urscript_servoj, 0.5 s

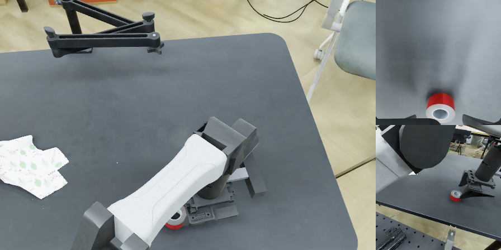R joints -40 148 138 -84 -7 35, 370 -252 49, 3 13 -99, -97 -25 -6, 71. Camera 55 -266 804, 57 0 -82, -1 -100 0
servoj([-0.6991, 2.5911, 2.4149, -1.4577, -0.1192, 0.6089])
rq_move(10)

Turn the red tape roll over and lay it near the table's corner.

servoj([-0.6964, 2.5795, 2.4025, -1.4473, -0.1192, 0.6153])
rq_move(1)
